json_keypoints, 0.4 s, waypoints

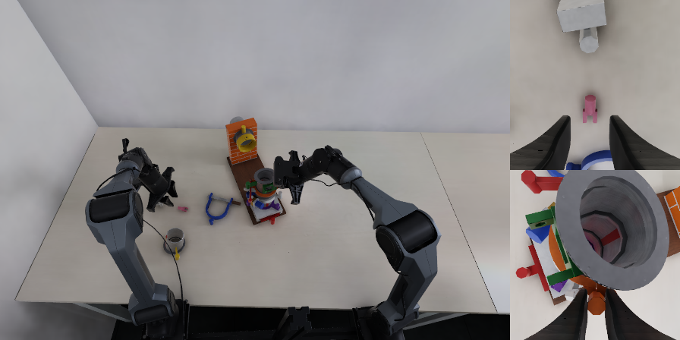R 366 -30 158, 21 45 -87, 97 1 24, 13. L 352 343 63, -6 -25 -97, 98 -20 0, 29. Camera -117 41 929, 57 2 -82, 3 -100 0
{"right": {"points": [340.9, -83.8, 261.9, 349.6, -29.9, 153.8, 381.4, -29.5, 161.5]}, "left": {"points": [358.5, 373.5, 178.6, 375.5, 338.1, 62.7, 327.9, 348.0, 62.8]}}

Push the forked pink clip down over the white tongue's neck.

{"right": {"points": [340.9, -83.7, 261.9, 355.9, -30.0, 155.2, 375.4, -29.7, 159.9]}, "left": {"points": [354.4, 360.6, 132.7, 372.8, 324.8, 17.1, 324.9, 335.2, 16.6]}}
